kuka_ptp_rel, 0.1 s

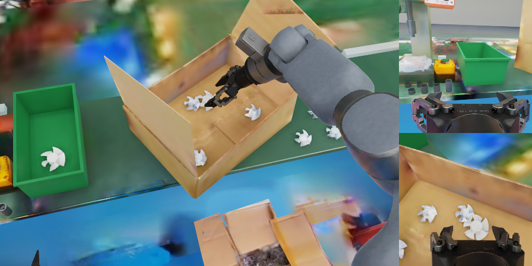R joints 33 57 -108 38 86 -11 -50, 717 -305 65, 33 42 -84, 78 -62 -1, 75. L joints 99 -81 -35 -127 -10 15 8, 411 203 74, 94 -16 -31, -16 -99 3, 103. Camera 157 -76 850, 49 -18 -85, -25 -97 6

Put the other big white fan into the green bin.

R: PTP_REL {A1 -0.30, A2 0.16, A3 0.06, A4 -0.29, A5 -0.01, A6 0.13, A7 -0.01}
R: GRIP(74.5)
